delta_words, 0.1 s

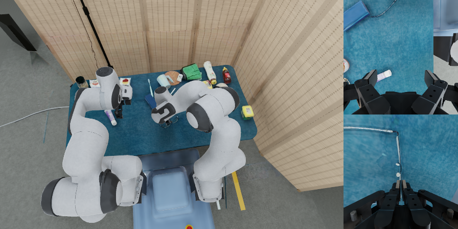R -21 1177 557, 11 98 -17, 51 -20 -84, 3. L -277 921 512, -1 100 -1, 5 -1 -100, 82. Camera 1231, 1 88 47, 100 -1 0

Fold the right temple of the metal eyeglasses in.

R up 25 ccw 1 tipleft 1 close 3 L right 14 down 17 away 26 cw 1 tipright 5 close 13
